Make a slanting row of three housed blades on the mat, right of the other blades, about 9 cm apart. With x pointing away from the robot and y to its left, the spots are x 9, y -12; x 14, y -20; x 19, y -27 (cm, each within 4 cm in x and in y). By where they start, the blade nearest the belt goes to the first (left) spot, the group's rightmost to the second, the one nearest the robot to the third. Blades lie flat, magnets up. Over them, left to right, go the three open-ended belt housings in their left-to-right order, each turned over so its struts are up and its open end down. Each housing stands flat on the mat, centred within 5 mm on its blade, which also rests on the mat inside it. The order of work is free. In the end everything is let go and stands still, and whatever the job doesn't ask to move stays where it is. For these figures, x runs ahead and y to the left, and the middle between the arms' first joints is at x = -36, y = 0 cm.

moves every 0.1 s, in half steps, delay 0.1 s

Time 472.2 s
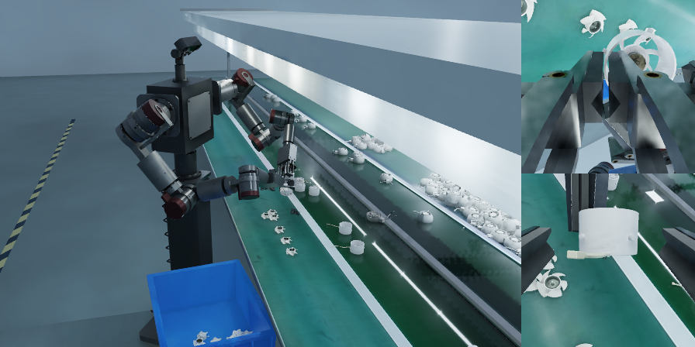C520 R526673694539546579592478467073e436659638 L526678702486562423562445444003e515651822

R500498494519496495500 L501502502475504513500
R499498496523496494500 L500500500469506514500
R499500496514498497500 L501504502483502511500
R499502498516498496500 L499502503483502513500
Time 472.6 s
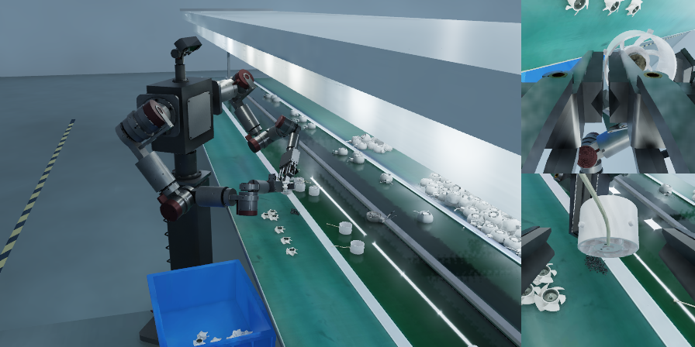C520 R526673693539535585592478467073e434659637 L525678702480547414564440452003e512656829

R501498497523496492500 L500496500470508511500
R501500497525496493500 L500500500466506517500
R502498499525494493500 L499496498466506519500
R503498501525494493500 L499498496468506518500
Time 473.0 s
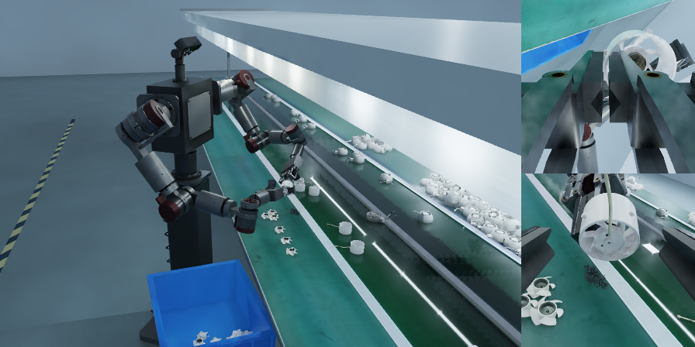C520 R526673693537519591592478467073e434659636 L526678702472526408566435462003e509658831

R504496501525496493500 L498492494468506516500
R502496499519496495500 L498490494475506513500
R502496499514498497500 L500488494483504511500
R502498499506500500500 L501492496491502505500
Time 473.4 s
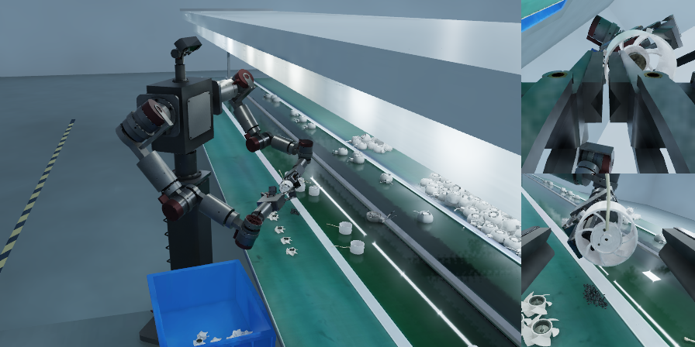C520 R526673694534502594592478467073e438656633 L525678701466504406570434472003e508658825

L501496497
hold
hold
hold
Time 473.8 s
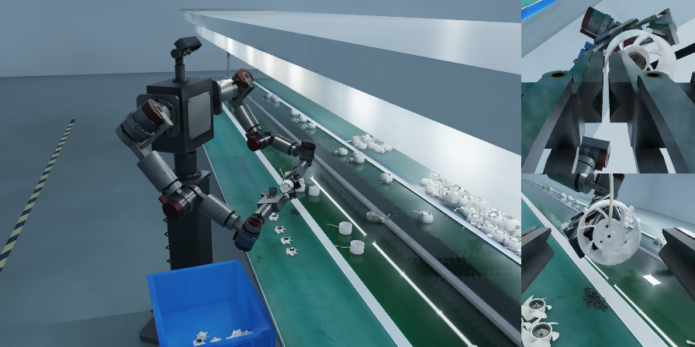C520 R526673694534501594592479467073e439656633 L525677701466501406571435473003e509657823

hold
R503500503
R504500505
R507500512
R509500518
R509500520
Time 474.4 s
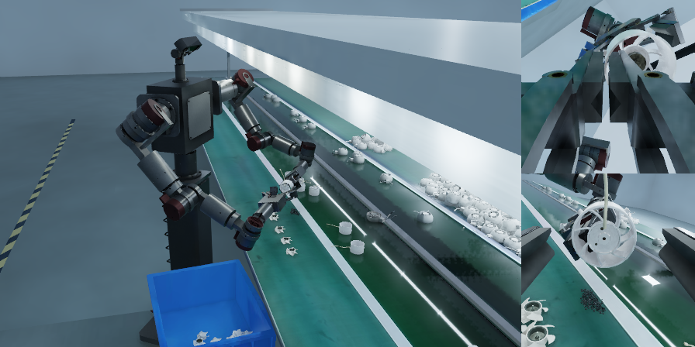C520 R528672694535500594592479466073e440656633 L525677701466501406571435473003e509657823

R508500521
R505500515
R503500509
R502500506500500500495
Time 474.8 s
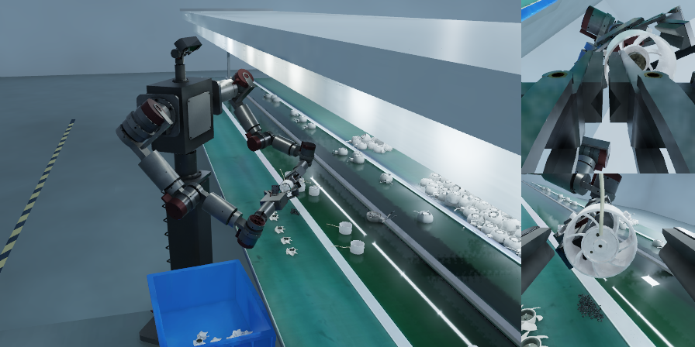C520 R529672698535500594592479466073e441655635 L525677701466501406571435473003e509657823

R499500503500500500495
R498500501500500500489
R500500500500500500489
R500500500500500500489
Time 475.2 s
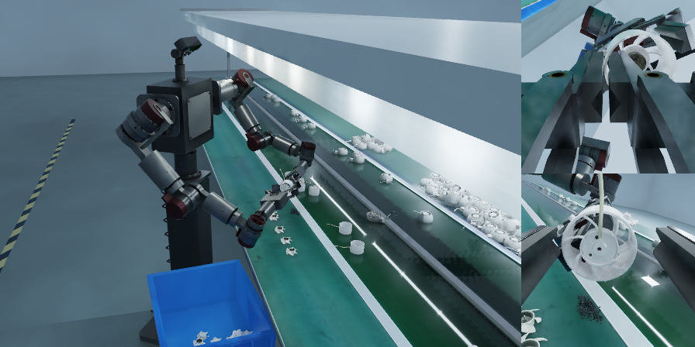C520 R530672698535500594592479466064e441655635 L525677701466501406571435473003e509657823

R500502500500500500489
R500502500500500500489
R500500500500500500489
R500500500500500500489
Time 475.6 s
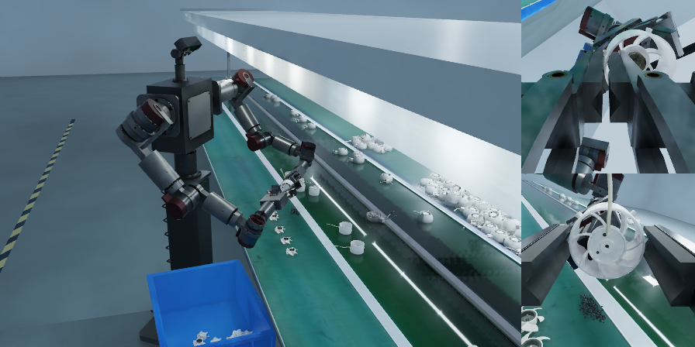C520 R529672699534500594592479466051e441655635 L526677701466501406571435474003e509657823

R500500500500500500489
R500500500500500500495
R500500500500500500495
R502500499500500500495 L498500501500500500523
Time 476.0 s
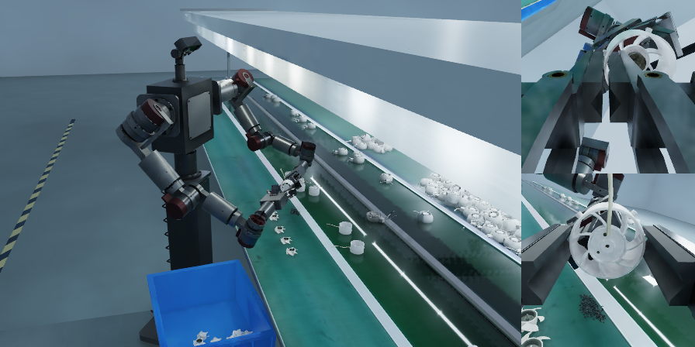C520 R529672699534500594592479467050e441655635 L526677701466501406571435474003e509657823

R500500500500500500505 L498500501500500500523
L500500500500500500515
hold
hold
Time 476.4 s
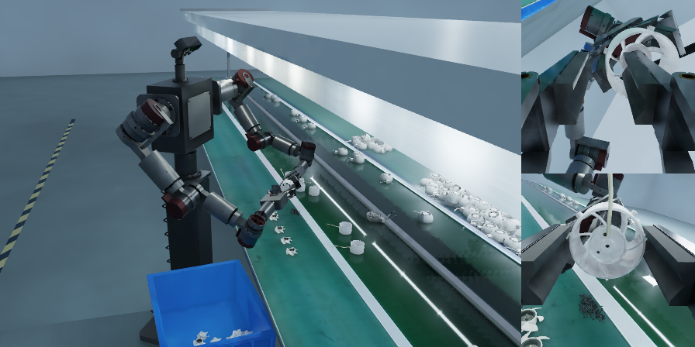C520 R529672699534500594592479466050e441655635 L525677701466501406571435473025e509657823

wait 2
R499500496 L501500504
R497500491 L503500509
R496500484496500501500 L505500515502500495500
R495498481495502504500 L509500520505502490500
R496498482488504509500 L511502519509504478500
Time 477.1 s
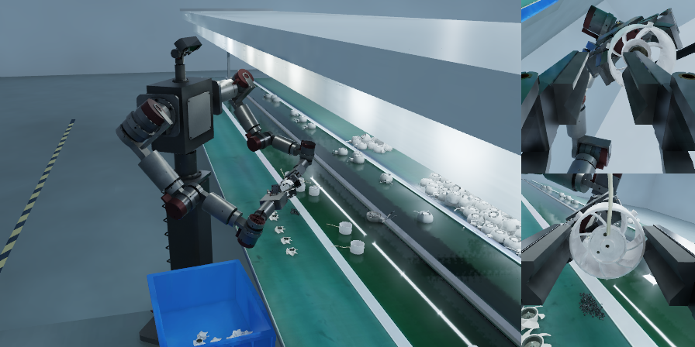C520 R529672696535502594592480466050e440656635 L526676703465502406570434472025e510657825

R495500487483504511500 L510500516512506470500
R496498489481506511500 L509498514512508468500
R497496491480506514500 L511498513513508465500
R498500494487502505500 L507498508507504478500e521486516
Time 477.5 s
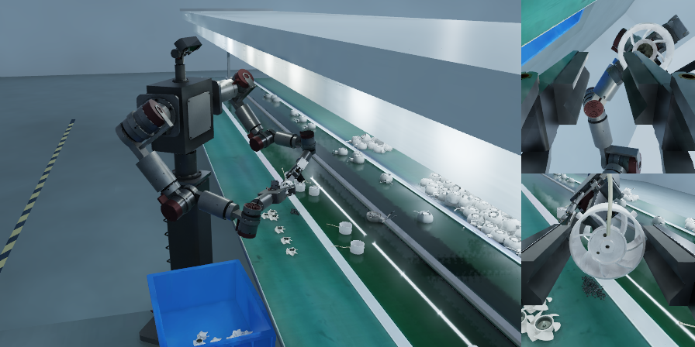C520 R529671693538516591592485464050e436658636 L527676706462518409553424463025e513656829

R498500494487502505500 L507500508507504478500e523486515
R499496492483506513500 L510498509513506472500
R501496496489502506500 L507496506508506480500
R499498496489502506500 L507498506505506479500
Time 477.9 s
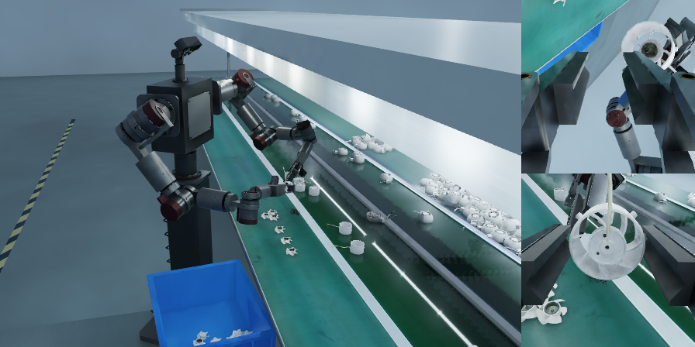C520 R528670692539528588592487463050e435658636 L529676708463531412538419456025e517653831

R498496494484504510500 L507498508509506473500
R500496494488502507500 L507496506508504480500
R500496494486504507500 L507498506509506478500
R499496492481506513500 L507496508512508468500
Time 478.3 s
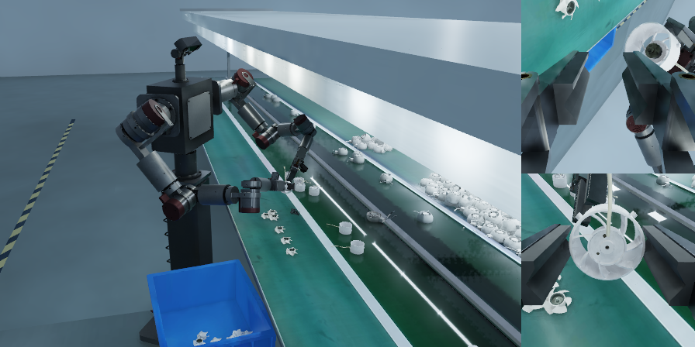C520 R528670691539538584592491462050e437657636 L530675709465541416523417450025e521650832

R500494494479506512500 L509494507512508464500
R502492493479504512500 L508496505513508465500
R500492494479504512500 L508496505513508465500
R502492493481506511500 L507494506512508464500
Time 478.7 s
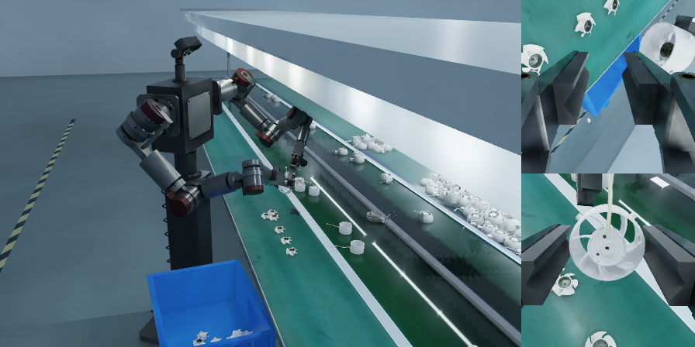C520 R527669689537554576591495459050e442654635 L531675710473557423499420441025e525645831

R502492495481506511500 L506494504513508465500
R501492497480504514500 L505494502513508465500
R501490497480504514500 L505492502513508465500
R503488497481504511500 L504492501511510466500
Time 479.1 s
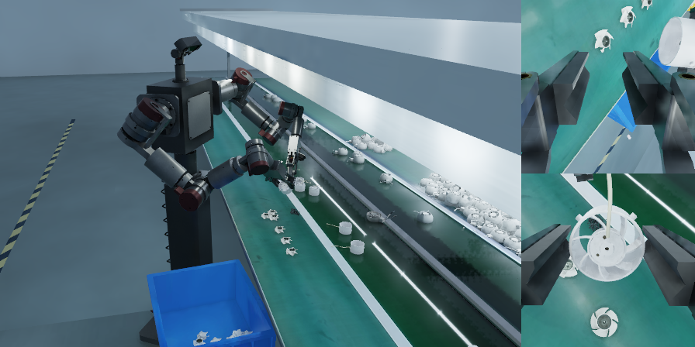C520 R527668688534569565589499455050e449649636 L533674712485570431476429433025e528641828

R504490499486502507500 L504494501507508474500
R503492501489502506500 L503496501506504483500
L502498499504502492500
hold
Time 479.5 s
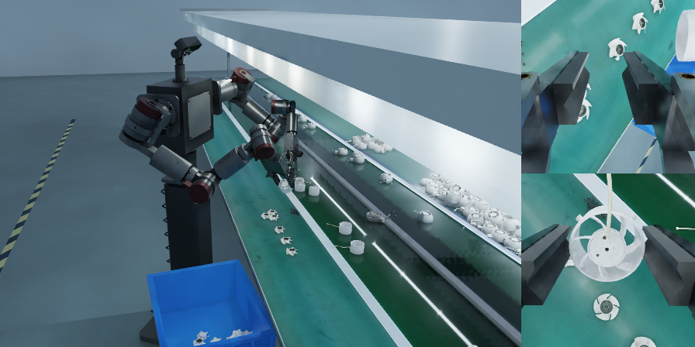C520 R527667688530576557588500453050e455644637 L533673712494576435462439431025e530637824

hold
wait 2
R501512502499504504500e499500504
R500546506492512518500e505496515
R495584510481524535500e514486531
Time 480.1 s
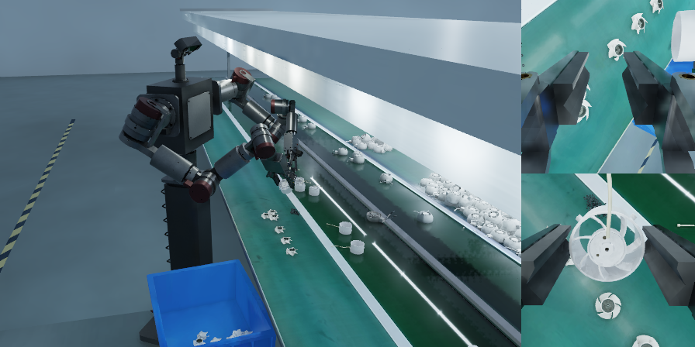C520 R527670688529579555587503451050e456643639 L533673712494576435461439431025e530637824

R491606503471532543500e518478544
R484614487459536540500e520474550
R479606467453538534500e518472549
R480584452451534524500e515474546
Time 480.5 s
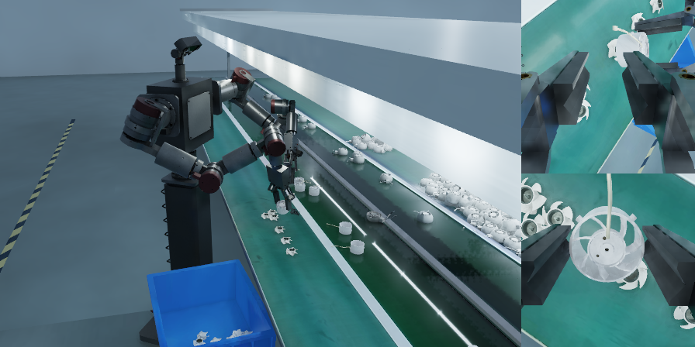C520 R524693686513595527567512427050e459639647 L533673712494576435461439431025e530637824

R486556450458526513500e511478536
R493528464472514506500e506486523
R499508485490504502500e503492509
hold
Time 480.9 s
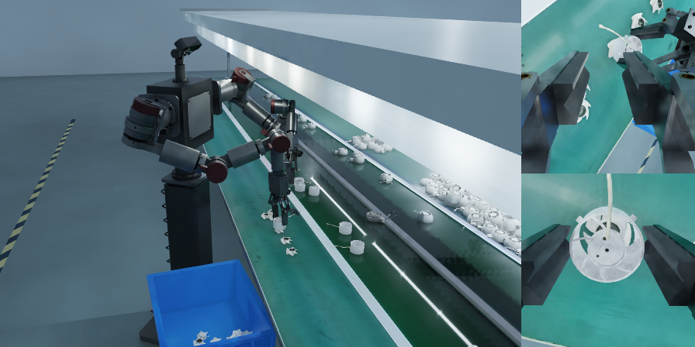C520 R522704677506600501553498415050e461635653 L533673712494576435461439431025e530637824

hold
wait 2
R500504500
R500508500
R501514502
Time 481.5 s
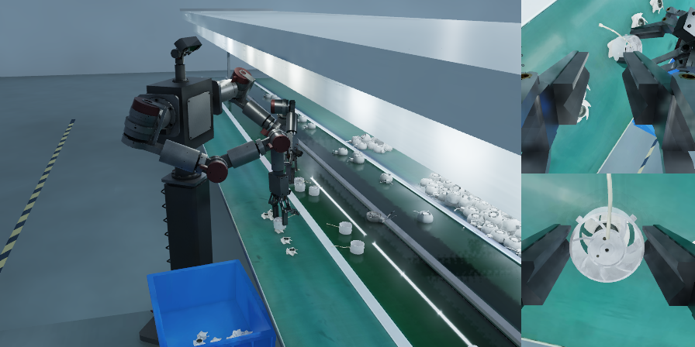C520 R522704677506600501553497415050e461635653 L533673712494576435461439431025e530637824

R501520502
R500520500
R499518498
R500512500
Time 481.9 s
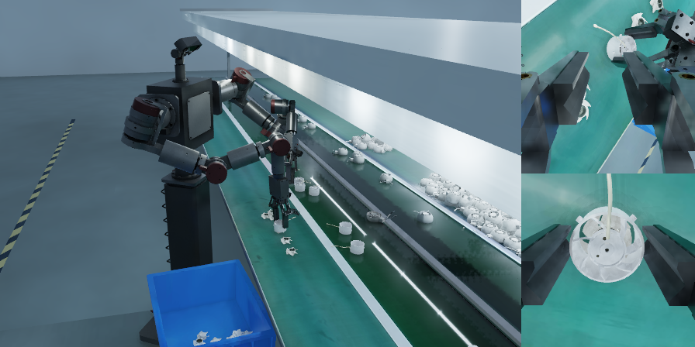C520 R522707677506600501553498415050e460636654 L533673712494576435461439431025e530637824

R500506500
R500502500500500500514
R500502500500500500512
R500502500500500500508
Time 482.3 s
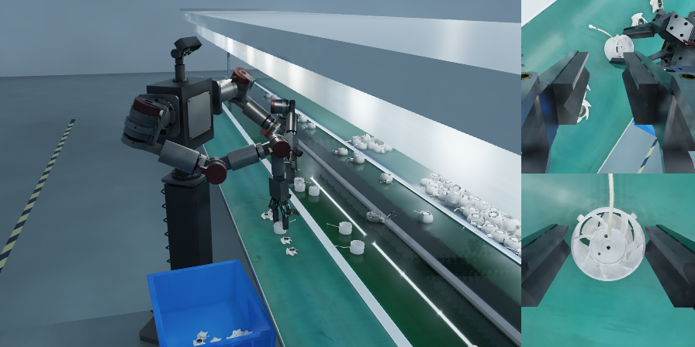C520 R523709677506600501553498415061e460637653 L533673712494576435461439431025e530637824

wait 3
R500496500
R500492500
R500486500500500500506
R502480499500500500506
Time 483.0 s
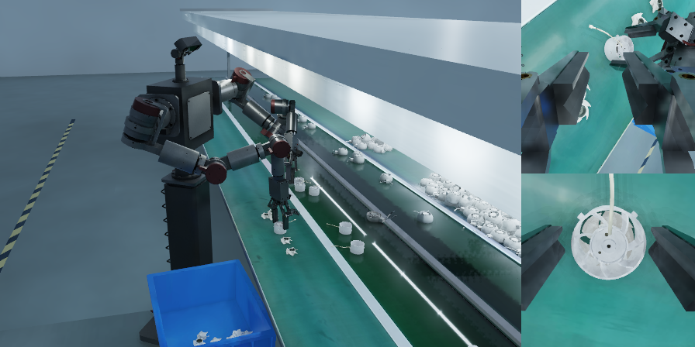C520 R522708677506600501553498415063e460636654 L533673712494576435461439431025e530637824

R502478499500500500508
R500478500500500500506
R502478499500500500507
R502478499500500500505
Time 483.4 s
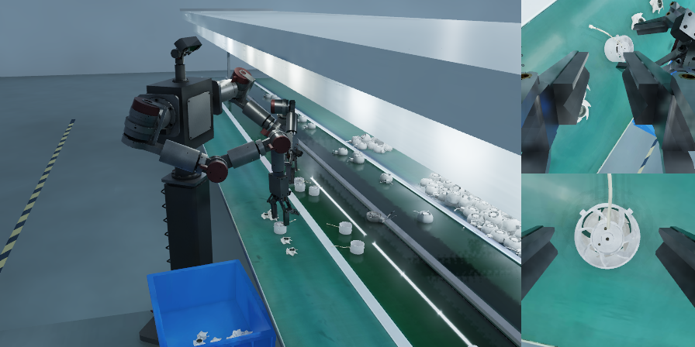C520 R522704677505600500553497415070e461635654 L533673712494576435461439431025e530637824

R501482502500500500505
R501488502
R502494499
hold
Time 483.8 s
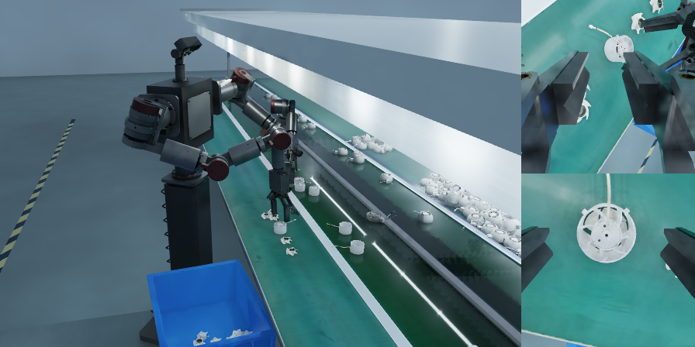C520 R522701677505600500553497415075e462634654 L533673712494576435461439431025e530637824

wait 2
R504500501499502498500e500500500
R516506498500504494500e497504499
R535514498500506489500e497508497
R549522495501508485500e495510493
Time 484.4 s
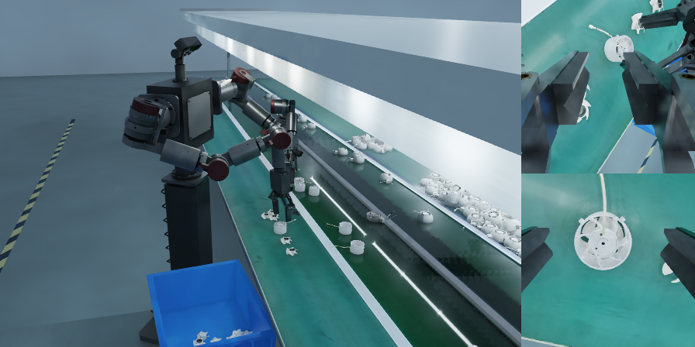C520 R525701677509600500551496414075e462634653 L533673712494576435461439431025e530637824

R562524494501510478500e493516492
R574528492501514474500e490518491
R582528491502514471500e490518489
R586524492504514471500e489520487
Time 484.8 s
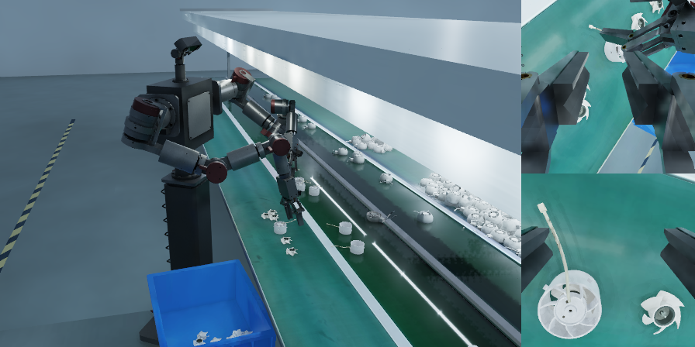C520 R540706676527596500542488410075e460637652 L533673712494576435461439431025e530637824

R588520491507516468500e487522488
R591514492508514465500e484526485
R585510493508512465500e484524485
R579504495510512464500e482524485
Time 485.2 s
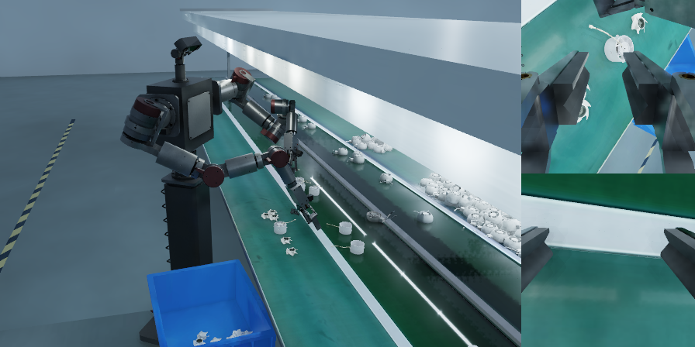C520 R560709675550586501528485405075e457642649 L533673712494576435461439431025e530637824

R573500497511512466500e483522487
R564494500512510468500e484520487
R556486503514506467500e482520485
R546486504512504470500e482520485
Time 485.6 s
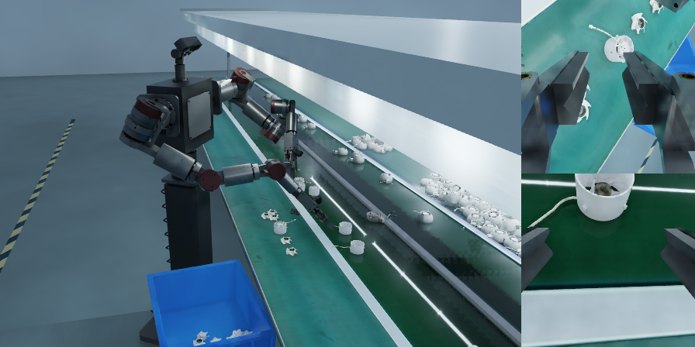C520 R576707675571570504516489402075e454646646 L533673712494576435461439431025e530637824

R536486504514504474500e485516488
R530484506513502476500e486514490
R521486505510502481500e488512491
R515486505510500486500e491510493
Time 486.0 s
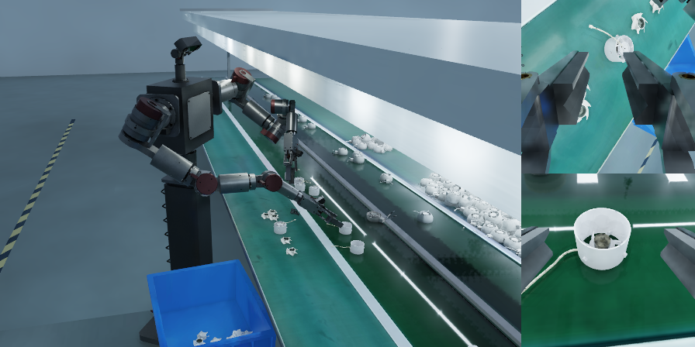C520 R584703677584554508512496401075e450650644 L533673712494576435461439431025e530637824

R508490505507500489500e492508495
R503496501504500494500e494506496
Re497502499
hold
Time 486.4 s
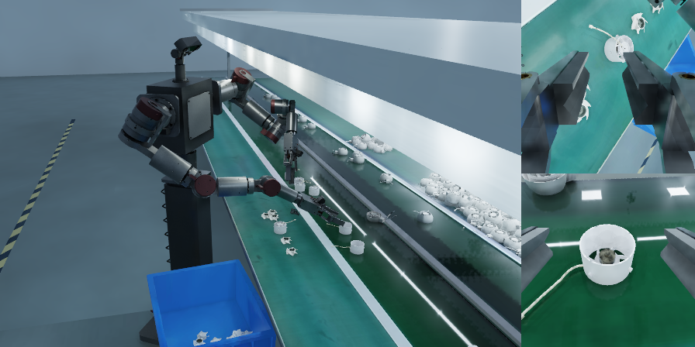C520 R585701678587548510512500401075e449651643 L533673712494576435461439431025e530637824

hold
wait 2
R504502501
R508504499
R513506502499502498500
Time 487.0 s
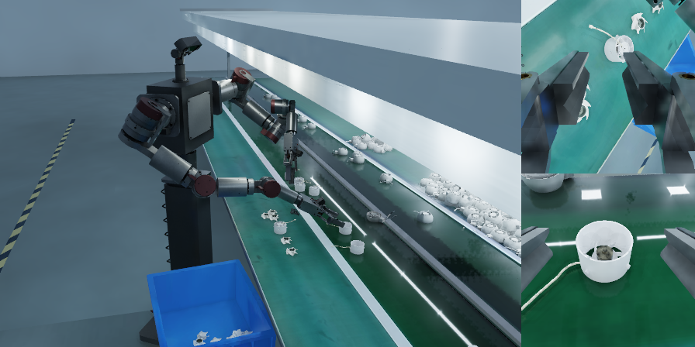C520 R585702677587549510512500401075e449651643 L533673712494576435461439431025e530637824

R518508504
R515510507
R515512505
R510516503
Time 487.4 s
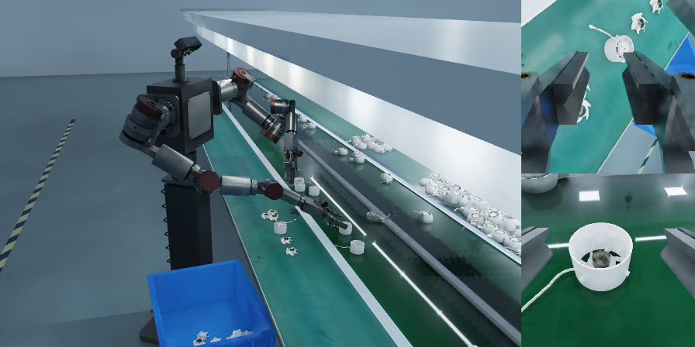C520 R589706677587548509510500401075e453648646 L533673712494576435461439431025e530637824

R508516504
R505520502
R505518502
R505514502
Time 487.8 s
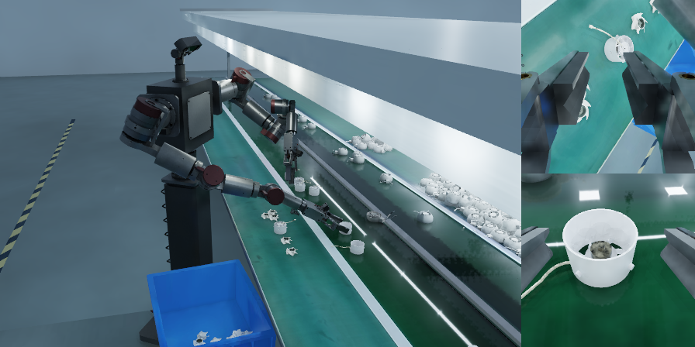C520 R590710677587548509511500401075e455645648 L533673712494576435461439431025e530637824

R503508503
R501500504500500500492
R501498502500500500492
R500500500500500500484
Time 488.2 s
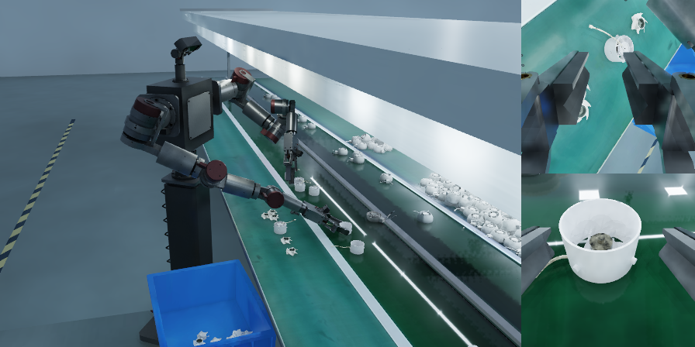C520 R590711677587548509511499401071e456644649 L533673712494576435461439431025e530637824

R500500500500500500484
R500500500500500500484
R500500500500500500484
R500500500500500500484
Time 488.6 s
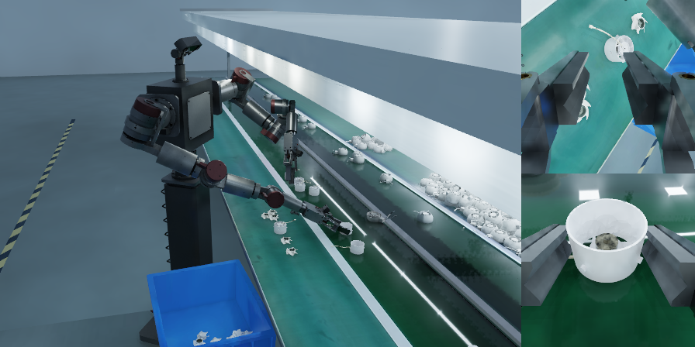C520 R590711677587548509511499401051e456644649 L533673712494576435461439431025e530637824

R500500500500500500484
R500500500500500500492
R500500500500500500492
R500496500500500500492
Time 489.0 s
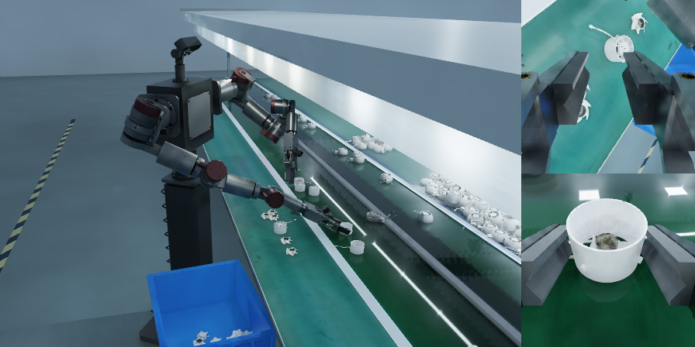C520 R590711677587548509511499401051e456644649 L533673712494576435461439431025e530637824

R498492501
R496486499
R492482496
R490480495
